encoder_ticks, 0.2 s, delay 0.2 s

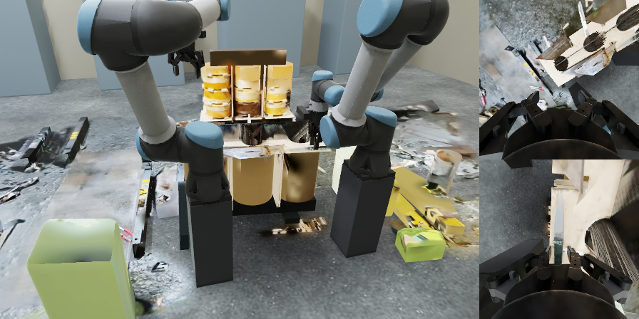R joints -182 -110 160 -140 -90 -87, 211 -183 26, 0 0 -100, 100 -9 0, 36. L joints -203 -117 116 -89 -89 17, 331 321 316, 2 0 -100, -64 -77 -1, 85. Camera -962 444 653, 85 -22 -48, -25 -97 0
-20,795,3867,460,1026,1061,36,-260,713,3363,1032,1031,2241,85

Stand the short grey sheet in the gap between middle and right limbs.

2,700,3863,513,1020,1079,36,-260,713,3363,1032,1031,2241,85
